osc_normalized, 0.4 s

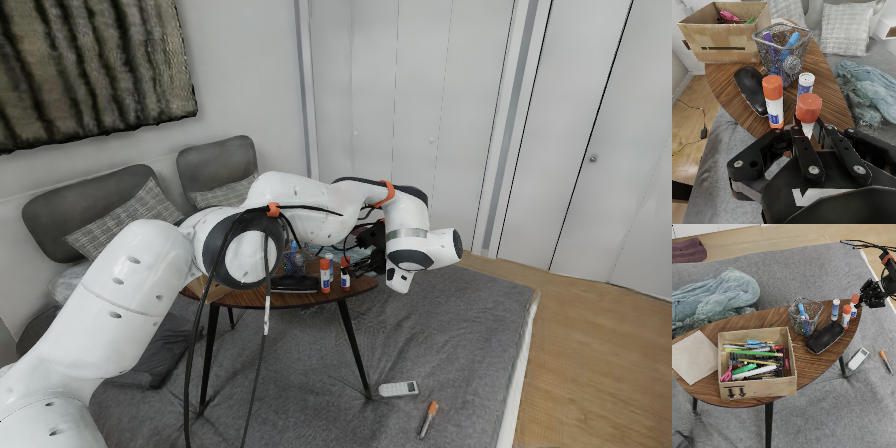R 685 -136 71, 18 84 -51, 97 -22 -2, 21. Camera -95 -448 597, 83 37 -41, 40 -92 -1

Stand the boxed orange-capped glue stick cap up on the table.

[0.002, 0.002, 0.000, 0.000, 0.000, 0.000, 1.00]
